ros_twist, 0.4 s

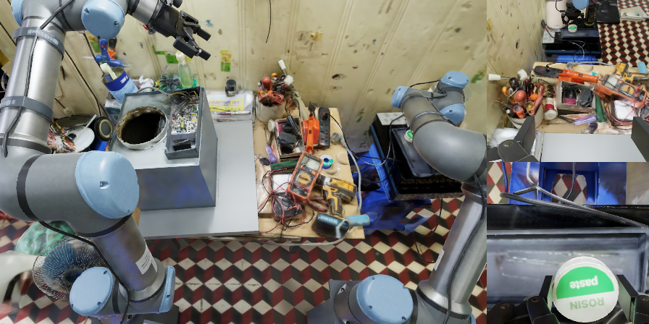R 677 -736 35, 0 0 -100, 100 9 0, 60. L 611 93 507, 7 -77 -64, -100 -8 0, 87. Camera -108 -33 999, 55 3 -84, 3 -100 -1

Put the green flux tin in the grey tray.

right_twist: {linear: {x: -0.002, y: 0.004, z: -0.053}, angular: {x: 0.00, y: 0.00, z: 0.00}}
right_gripper: {position: 0.020}
left_twist: {linear: {x: 0.000, y: 0.000, z: 0.000}, angular: {x: 0.00, y: 0.00, z: 0.00}}
left_gripper: {position: 0.088}
